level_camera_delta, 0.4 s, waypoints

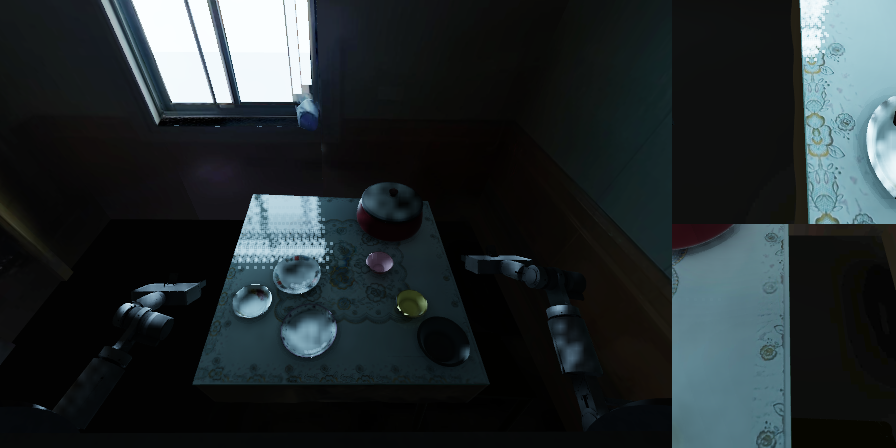R 511 812 653, 1 67 74, 100 0 -1, 96. L -512 864 579, 2 66 75, 100 -3 0, 96. Base. Camera 1062, 0 70 71, 100 0 0

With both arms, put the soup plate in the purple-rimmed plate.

L500500500 B520501500
